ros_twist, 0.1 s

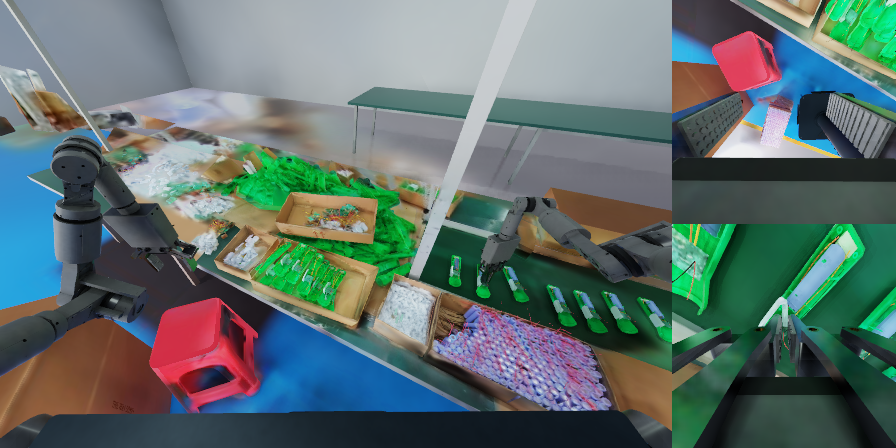R 576 -578 35, -13 -4 -99, 24 -97 0, 6. L 432 416 295, 2 -2 -100, -3 -100 2, 81. Base. Camera 56 0 774, 75 0 -66, -1 -100 -1

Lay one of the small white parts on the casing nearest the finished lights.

right_twist: {linear: {x: 0.001, y: 0.028, z: 0.012}, angular: {x: 0.02, y: 0.00, z: 0.05}}
right_gripper: {position: 0.000}
left_twist: {linear: {x: 0.000, y: 0.000, z: 0.000}, angular: {x: 0.00, y: 0.00, z: 0.00}}
left_gripper: {position: 0.081}
cmd_vel: {linear: {x: 0.000, y: 0.000}, angular: {z: 0.00}}
